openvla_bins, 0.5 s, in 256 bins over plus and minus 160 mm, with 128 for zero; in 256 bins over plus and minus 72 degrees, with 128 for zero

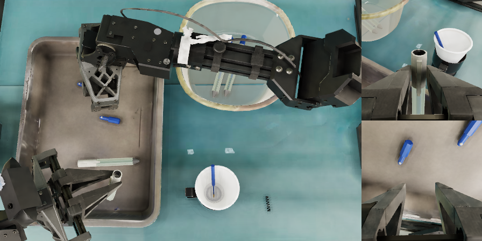R -174 -73 763, -32 23 92, 20 96 -17, 30. L -109 97 630, 85 -29 43, 45 83 -33, 14. Camera 812, 0 -26 -97

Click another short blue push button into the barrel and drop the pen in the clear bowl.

124 125 147 129 129 140 118 128 128 128 128 128 128 0
